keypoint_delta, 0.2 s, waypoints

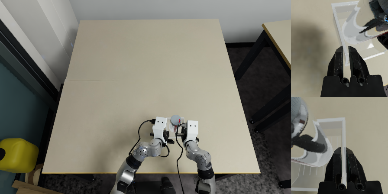R 180 923 334, -6 53 84, 99 11 0, 5. L 93 914 310, 40 66 63, 91 -33 -24, 9. Camera 1070, -1 87 49, 100 1 0

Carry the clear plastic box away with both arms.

R450501534516497503506496501 L453499534502500497518495495
